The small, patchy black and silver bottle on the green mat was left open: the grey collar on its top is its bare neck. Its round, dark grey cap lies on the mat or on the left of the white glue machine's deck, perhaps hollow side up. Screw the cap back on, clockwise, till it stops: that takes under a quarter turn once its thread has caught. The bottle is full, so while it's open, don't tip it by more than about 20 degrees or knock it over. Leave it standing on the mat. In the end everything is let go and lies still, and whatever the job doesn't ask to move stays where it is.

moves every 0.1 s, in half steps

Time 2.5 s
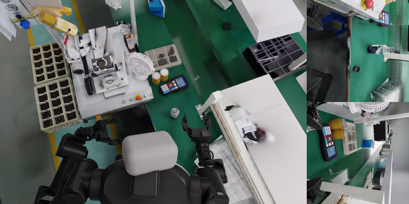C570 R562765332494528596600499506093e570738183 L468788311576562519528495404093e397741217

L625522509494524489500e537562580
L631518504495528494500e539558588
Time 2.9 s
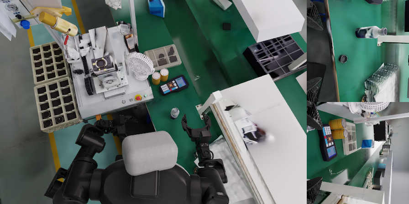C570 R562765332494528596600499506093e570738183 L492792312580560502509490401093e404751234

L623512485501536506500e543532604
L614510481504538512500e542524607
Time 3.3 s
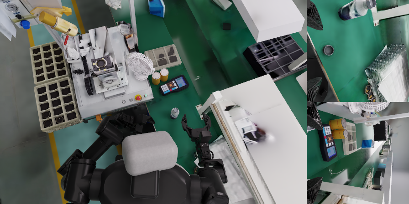C570 R562765332494528596600499506093e570738183 L511795308574566486488492401093e412755252

L565522482509536522500e537496600
L547526487513534525500e534488595
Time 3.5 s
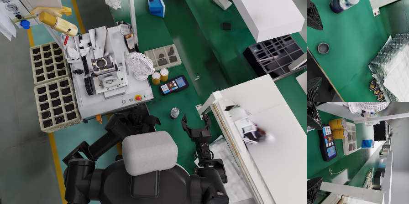C570 R562765332494528596600499506093e570738183 L518797306567572479477493403093e415755262

L530528493517530527500e532482587
L517528498517528527500e528478580
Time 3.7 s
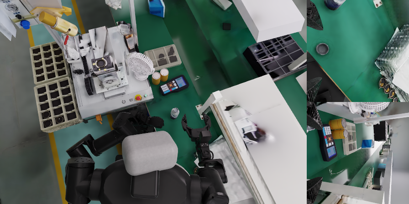C570 R562765332494528596600499506093e570738183 L521801306555580477465497406093e419753272

L506526503516524526500e526476572
L496526513516520526500e522474563
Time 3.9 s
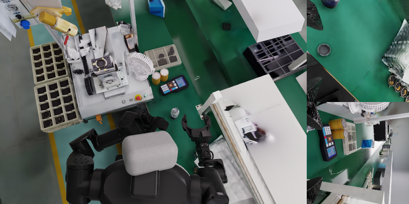C570 R562765332494528596600499506093e570738183 L521804306546586477458498409093e421751279

L490522516515516524500e519476553
L490516515512512519500e515478542
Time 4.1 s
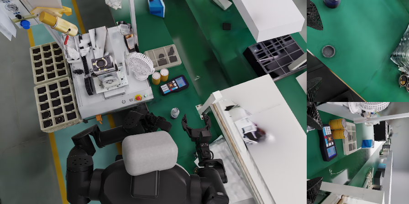C570 R562765332494528596600499506093e570738183 L520806308538590479454499411093e423749283

L490512512509508513500e509484529
L492508511506504508500e505490518
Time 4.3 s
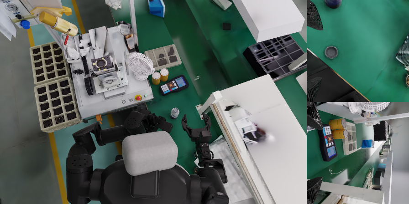C570 R562765332494528596600499506093e570738183 L519807309534592481452500412093e424747286

L497504506e504496507
L499500503
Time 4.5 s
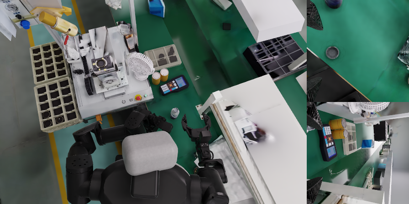C570 R562765332494528596600499506093e570738183 L519807309533593482451500413093e424747286

hold
hold
hold
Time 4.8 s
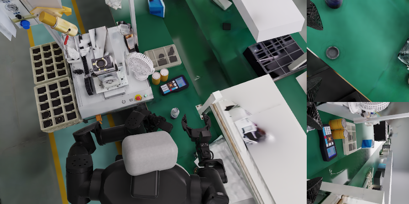C570 R562765332494528596600499506093e570738183 L519807309533593482451500413093e424747286

L504510500500500500484
L506522499500500500484
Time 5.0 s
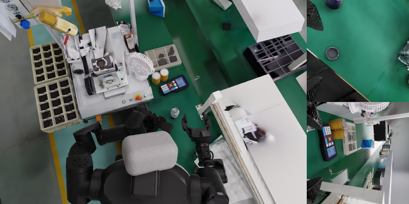C570 R562765332494528596600499506093e570738183 L520807309533593482451500413091e424747286

L505522497500500500486
L506524495498500501473
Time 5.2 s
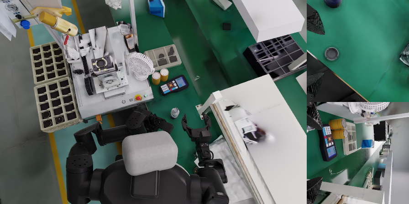C570 R562765332494528596600499506093e570738183 L520810310533593482451501413076e425748286

L509526495498502501478
L510530493498500501483
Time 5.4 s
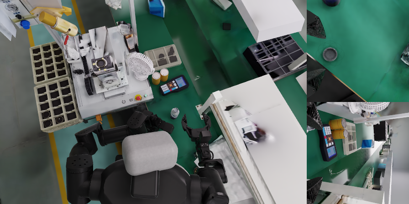C570 R562765332494528596600499506093e570738183 L521813309533593482451500413060e426748285

L508530494500500500493
L505520493
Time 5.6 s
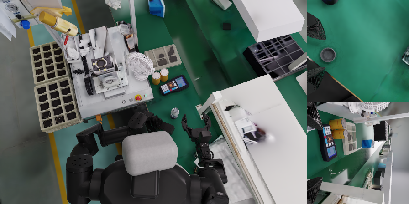C570 R562765332494528596600499506093e570738183 L522815309533593482451500413057e427749285

L505520493
L508524494
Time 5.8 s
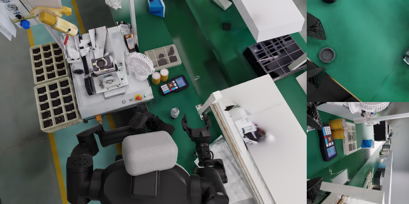C570 R562765332494528596600499506093e570738183 L523817309533593482451501413057e427749284

L507524492
L505518493
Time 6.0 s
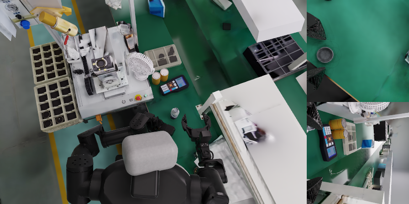C570 R562765332494528596600499506093e570738183 L523818308533593482451501413057e428750284

L503514494
L502508495498500501463
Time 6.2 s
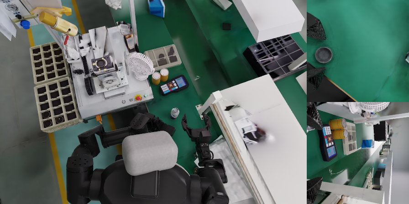C570 R562765332494528596600499506093e570738183 L523820308533593482451500413053e429750283

L500504496498500501463
L501502497500500500470
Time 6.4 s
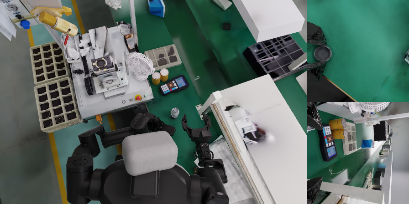C570 R562765332494528596600499506093e570738183 L524820308533593482451500413033e429750283

L497504499500500500487
L497504499500500500487
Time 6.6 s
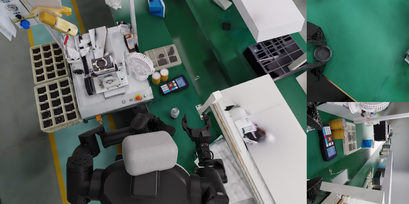C570 R562765332494528596600499506093e570738183 L524820308533593482450501413033e429750283

L497504499500498500487
L497492499496498497490
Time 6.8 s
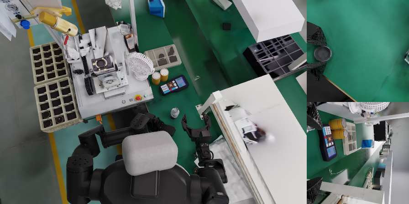C570 R562765332494528596600499506093e570738183 L524819308533593482451500413033e428750283

L497480499495500494490
L500452500491500482490
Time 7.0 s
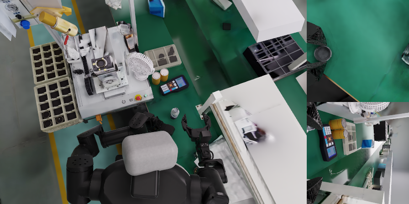C570 R562765332494528596600499506093e570738183 L524818307534592480451500413033e428750283

L503430501486500473490
L498416505484498470490
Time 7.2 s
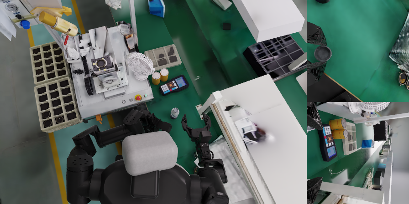C570 R562765332494528596600499506093e570738183 L524812306542587475450499413033e424750282

L499412507484498470490
L499416507485498472490
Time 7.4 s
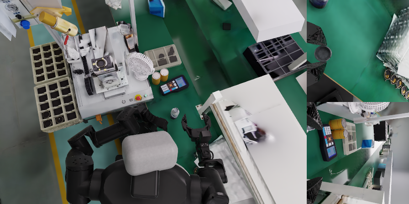C570 R562765332494528596600499506093e570738183 L525801306553579469450499413033e419749280

L499418507486498473490
L498440505489498479490
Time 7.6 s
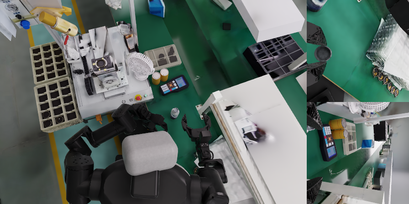C570 R562765332494528596600499506093e570738183 L525793307560572465450500413033e417749279

L498460505494498485490
L499482503496498493490
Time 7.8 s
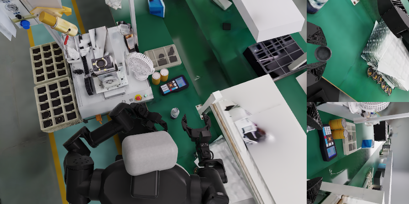C570 R562765332494528596600499506093e570738183 L525790307563569464451500413033e416749278

L499492503
hold
